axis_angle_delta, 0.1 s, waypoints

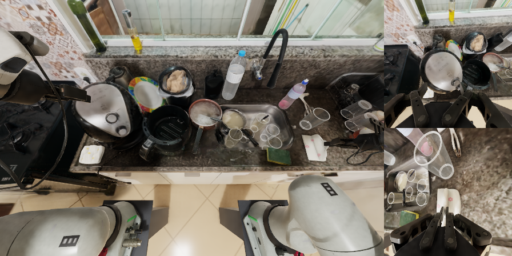R 328 -703 70, 30 30 -90, -12 -93 -35, 9. L 347 361 398, 49 -1 -87, -3 -100 0, 88. Camera 67 0 716, 49 0 -87, 0 -100 0

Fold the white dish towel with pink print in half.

right position: -0.2 -2.5 -2.2; rotation: -0.09 0.84 0.54 0.9; gripper: 0.0
